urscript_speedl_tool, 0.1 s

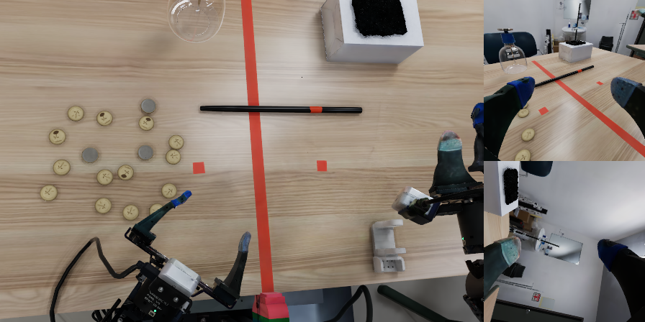R 381 440 164, -8 5 100, -31 -95 3, 89. L 100 573 56, 55 -10 83, 83 -3 -56, 89. Camera 701, 22 95 22, 97 -23 0

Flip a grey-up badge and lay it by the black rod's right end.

speedl(in_tool([0.011, -0.066, 0.002, 0.35, -0.23, 0.53]), a=5) # right
rq_move(32) # right
speedl(in_tool([-0.025, -0.111, -0.010, 0.26, -0.62, -0.08]), a=5) # left
rq_move(35) # left
